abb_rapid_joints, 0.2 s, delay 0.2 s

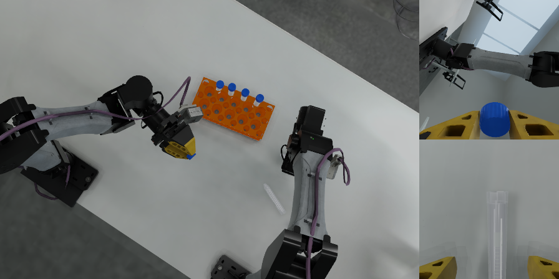R joints 16 118 86 -59 14 95, 374 -244 37, 4 -24 -97, -98 -20 1, 51. L joints -28 95 36 49 75 -111, 219 13 184, -23 -97 -4, 48 -15 86, 20. Camera 211 -50 971, 8 5 -100, 55 -84 0
T_ROB_R: MoveAbsJ [16.3,118.3,85.8,-59.0,14.3,94.7], vmax, fine, tool0;
T_ROB_R: g_MoveTo 51.5;
T_ROB_L: MoveAbsJ [-28.1,94.9,35.6,49.5,75.4,-110.8], vmax, fine, tool0;
T_ROB_L: g_MoveTo 19.7;

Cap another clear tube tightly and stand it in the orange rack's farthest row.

T_ROB_R: MoveAbsJ [16.4,119.8,83.1,-55.5,14.4,95.8], vmax, fine, tool0;
T_ROB_R: g_MoveTo 52.3;
T_ROB_L: g_MoveTo 7.2;
